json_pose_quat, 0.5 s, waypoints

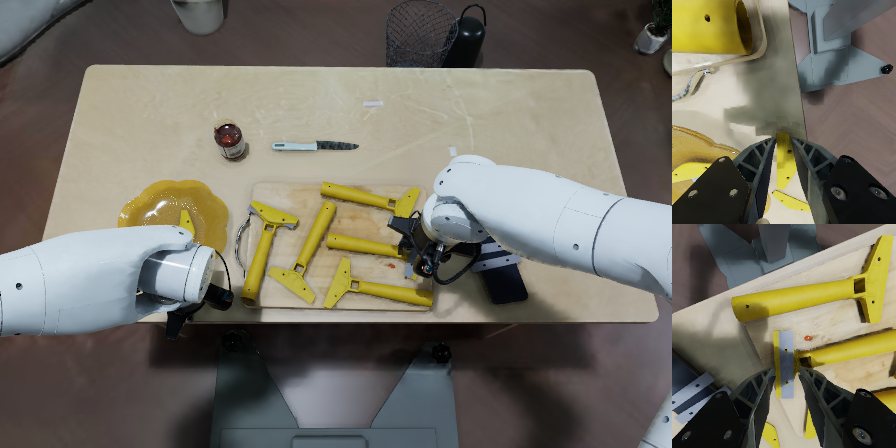R 436 -138 61, 3 8 -100, 28 95 9, 26. L 317 272 26, 1 17 -99, -99 13 1, 17. Camera 154 11 851, 38 1 -93, 6 -100 2
{"right": {"position": [0.436, -0.138, 0.061], "rotation": [0.009, 0.144, 0.989, 0.042], "gripper": 0.026}, "left": {"position": [0.317, 0.272, 0.026], "rotation": [0.060, -0.657, 0.749, 0.058], "gripper": 0.017}}

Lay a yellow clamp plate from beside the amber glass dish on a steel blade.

{"right": {"position": [0.437, -0.143, 0.087], "rotation": [0.011, 0.152, 0.988, 0.040]}, "left": {"position": [0.320, 0.272, 0.048], "rotation": [0.065, -0.657, 0.749, 0.054], "gripper": 0.013}}
